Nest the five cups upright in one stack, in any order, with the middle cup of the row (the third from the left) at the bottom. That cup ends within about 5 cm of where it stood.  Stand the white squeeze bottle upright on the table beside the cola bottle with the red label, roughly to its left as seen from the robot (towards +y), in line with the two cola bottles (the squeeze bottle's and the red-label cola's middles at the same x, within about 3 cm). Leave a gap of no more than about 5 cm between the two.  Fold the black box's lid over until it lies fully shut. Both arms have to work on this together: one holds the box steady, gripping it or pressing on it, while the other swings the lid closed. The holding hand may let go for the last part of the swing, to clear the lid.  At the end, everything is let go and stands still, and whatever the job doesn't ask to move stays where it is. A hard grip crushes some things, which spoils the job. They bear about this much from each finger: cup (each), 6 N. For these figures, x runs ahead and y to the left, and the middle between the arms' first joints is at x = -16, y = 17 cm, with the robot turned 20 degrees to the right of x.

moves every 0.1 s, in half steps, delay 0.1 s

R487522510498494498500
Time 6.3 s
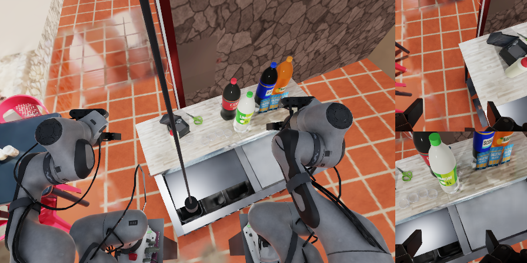C559 R581686366495589546600504504089e574637217 L401687357497589545600502503088e425638209

R474544521497486494500
R450576532490460485500
R431600543485436476500
R421614548480420468500
R420618552477414464500
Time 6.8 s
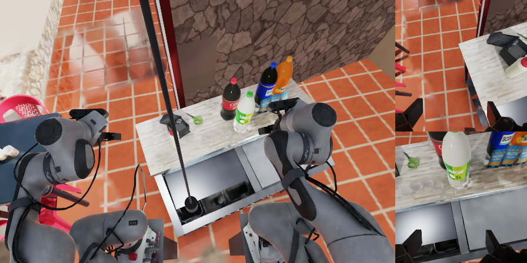C559 R571698369492592539596496529089e578631225 L401687357497589545600502503088e425638209

R422620556477410463500
R427618559475410463500
R432614567475408463500
R435614575475408465500
R440616586475410465500
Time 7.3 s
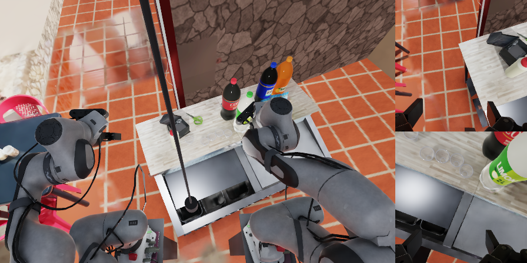C559 R555721375496598521562486577089e582617252 L401687357497589545600502503088e425638209

R445618593477412464500
R452622605480424468500
R457624612482434472500
R467626623485442476500
R474628632487444475500
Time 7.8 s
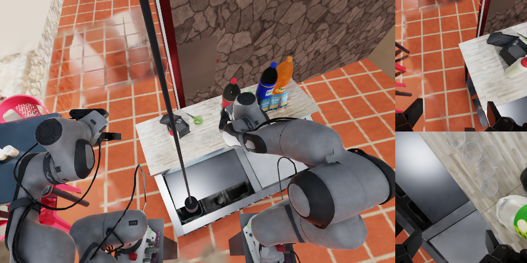C559 R545742388507599509518490598089e571612288 L401687357497589545600502503088e425638209

R479628640487444477500
R479628642489446477500
R482610617489450479500
R485590591492454481500
R489554560495468489500
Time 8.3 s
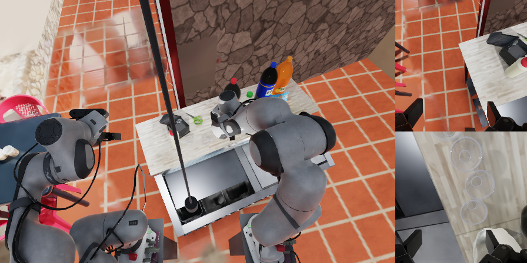C559 R542766407518598503485500599089e557622316 L401687357497589545600502503088e425638209

R493522541499480494500
R497500529501488496500
R501490522502492498500
R500490516502494498500
R502492514502494498500
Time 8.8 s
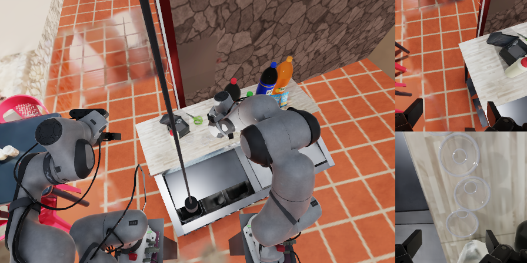C559 R541768410520598504480500598089e554626322 L401687357497589545600502503088e425638209

R503494510
R503496506
hold
hold
hold
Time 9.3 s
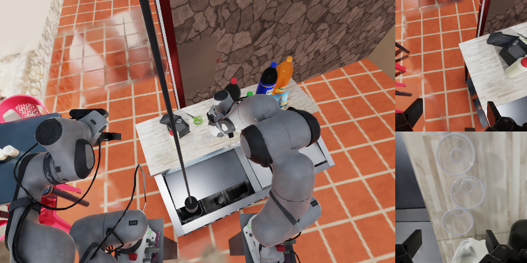C559 R541767411520598505478500597089e554626323 L401687357497589545600502503088e425638209

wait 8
R500518502
R500534504
R501548508
R497556512
R496552515
R494544515
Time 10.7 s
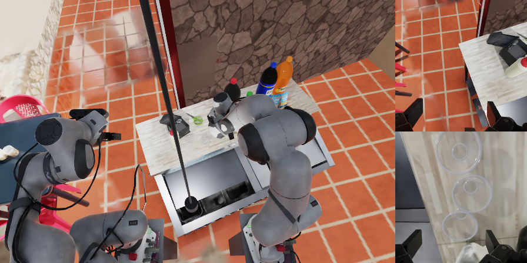C559 R542774411522598502477503597089e553628326 L401687357497589545600502503088e425638209

R494528513504502503500
R492516513506502503500
R492506513507502505462
R491502511507502505462
R491502509506502503464
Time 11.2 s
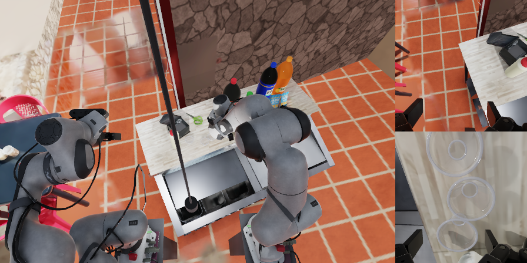C559 R542777412522598503477502597072e552631328 L401687357497589545600502503088e425638209

R491504507504502503474
R492504503504502503483
R494504501502502502492
R498504498
R498502496
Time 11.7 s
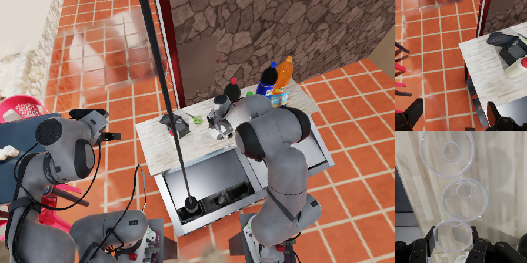C559 R541777413521598504478500597051e552631328 L401687357497589545600502503088e425638209

R500502496
R500502496
R500502496
R500500496
hold
R502466498
R502432498
R495406495
R491386489
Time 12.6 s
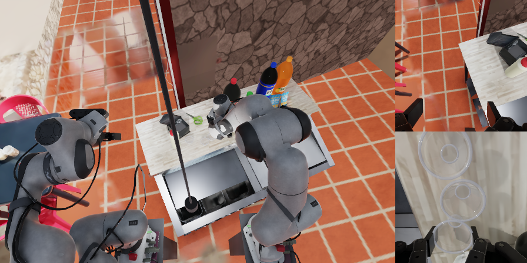C559 R540772414520598506478499598050e552629326 L401687357497589545600502503088e425638209

R452410472
R418442458
R388474445
R374494439
R401504452
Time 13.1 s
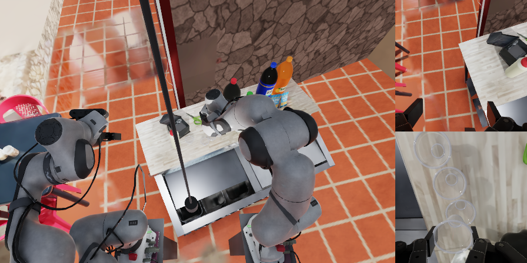C559 R522765408518598506477498597050e551626321 L401687357497589545600502503088e425638209

R436508468
R474506489
R498502500498502496500
R505496507
R505494507
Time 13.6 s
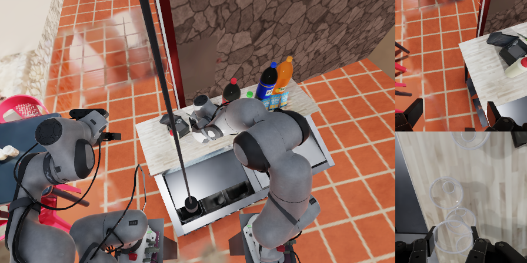C559 R516766404518598506477499597050e548626320 L401687357497589545600502503088e425638209

R505492507
R503492508
R503494508
R502496504
hold
hold
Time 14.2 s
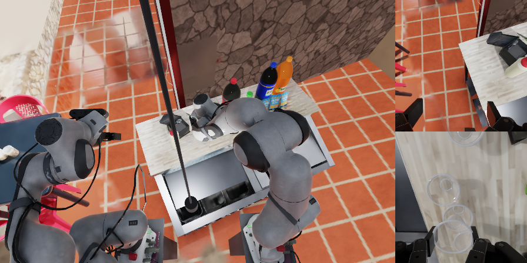C559 R517765406519598505478499598050e548626320 L401687357497589545600502503088e425638209

hold
hold
hold
hold
hold
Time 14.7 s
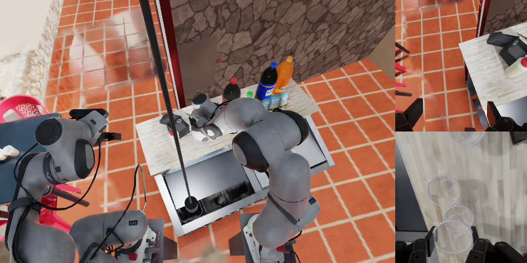C559 R517766405520598505478500597050e548627321 L401687357497589545600502503088e425638209

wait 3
R500508502
R500518504
R501528508
R499534510
R497534512
R496532513
R496522513
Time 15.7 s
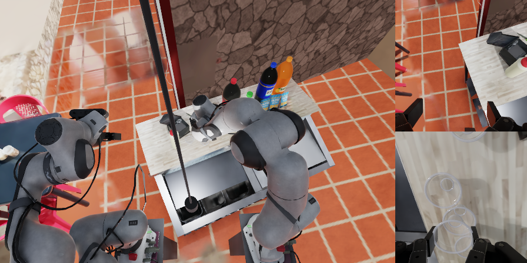C559 R518770405522598503478502598050e547629323 L401687357497589545600502503088e425638209

R493514511
R493508511504500503539
R493504511504500503539
R493504511504500503537
R495504509504500503527
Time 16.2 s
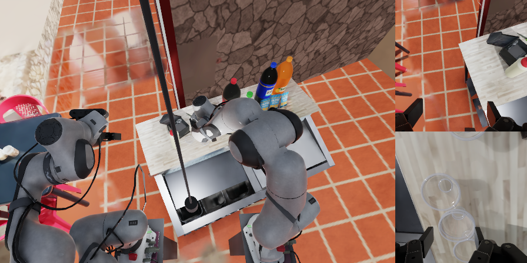C559 R517771406521598503478502598070e546630324 L401687357497589545600502503088e425638209

R495506507502500504519
R499504504502500502510
hold
hold
hold
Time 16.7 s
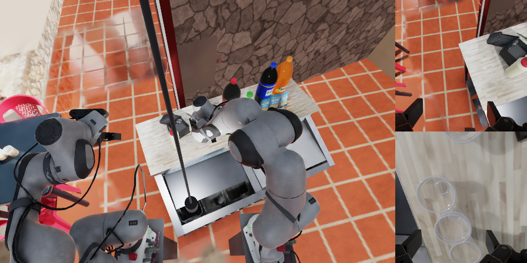C559 R517772407520598505478500597089e546630324 L401687357497589545600502503088e425638209

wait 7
R502476498
R502454500
R526456515494492519500
R552464528489482538500
R568480530487482538500
R574492529490486531500
